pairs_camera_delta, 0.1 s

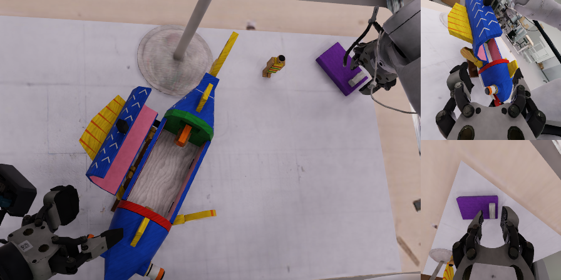R 307 -132 1001, -7 12 99, 63 77 -5, 40. L -156 103 683, 71 -44 55, 70 40 -59, 89. Camera 852, 27 -27 -92

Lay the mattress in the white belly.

R: position x=-2 y=+0 z=+5 rotation rx=+0.0 ry=-0.1 rz=+0.2 grip=+1 | L: position x=+0 y=+0 z=+0 rotation rx=+0.0 ry=-0.1 rz=-0.1 grip=+1
